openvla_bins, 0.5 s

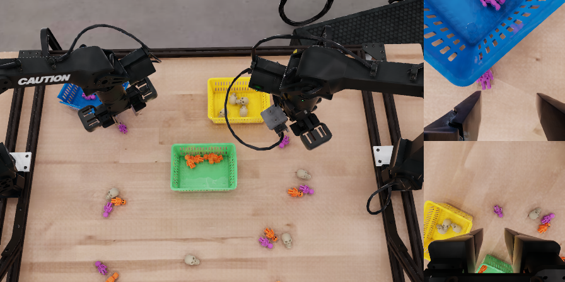R 179 -48 946, 2 29 96, 47 84 -26, 29. L -211 -59 1040, 5 34 94, 87 -48 13, 38. Camera 1006, -1 -36 -93

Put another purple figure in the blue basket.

128 128 128 128 128 128 97 115 133 126 126 115 115 121
